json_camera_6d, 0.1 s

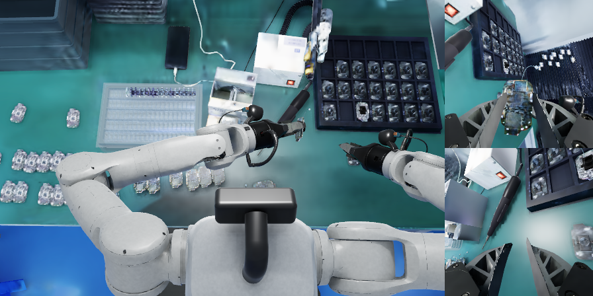R 343 -5 1134, -49 -26 83, 81 21 54, 25. L 205 -60 1091, 87 -21 45, 43 -14 -89, 37. Camera 1195, 0 -32 -95
{"right": {"position": [0.343, -0.005, 1.134], "rotation": [0.316, -0.942, -0.113, 0.814, 0.208, 0.542], "gripper": 0.025}, "left": {"position": [0.205, -0.060, 1.091], "rotation": [-0.248, -0.968, 0.033, 0.429, -0.141, -0.892], "gripper": 0.037}}

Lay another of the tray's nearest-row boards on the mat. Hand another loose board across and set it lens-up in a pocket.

{"right": {"position": [0.320, -0.013, 1.114], "rotation": [0.411, -0.911, -0.045, 0.656, 0.261, 0.708], "gripper": 0.026}, "left": {"position": [0.205, -0.050, 1.083], "rotation": [-0.307, -0.935, 0.174, 0.241, -0.254, -0.937], "gripper": 0.026}}
